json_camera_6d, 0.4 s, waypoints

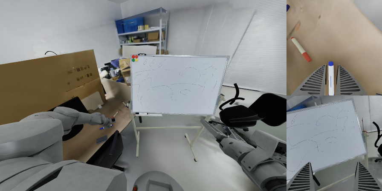R 367 151 422, 17 -27 95, 94 33 -8, 119. L -380 350 973, -7 46 89, 30 86 -42, 30. Base. Head 12 36. Camera 674, -8 -81 -58
{"right": {"position": [0.367, 0.151, 0.422], "rotation": [0.289, -0.904, -0.315, 0.942, 0.327, -0.076], "gripper": 0.119}, "left": {"position": [-0.380, 0.350, 0.973], "rotation": [0.951, -0.238, 0.196, 0.301, 0.858, -0.417], "gripper": 0.030}, "base": [0.000, 0.000, 0.000], "head": [0.204, 0.627]}

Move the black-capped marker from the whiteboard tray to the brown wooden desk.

{"right": {"position": [0.367, 0.151, 0.422], "rotation": [0.288, -0.904, -0.315, 0.942, 0.327, -0.076], "gripper": 0.119}, "left": {"position": [-0.264, 0.268, 0.903], "rotation": [0.995, -0.072, 0.068, 0.098, 0.821, -0.563], "gripper": 0.023}, "base": [0.000, 0.000, -0.001], "head": [0.204, 0.626]}
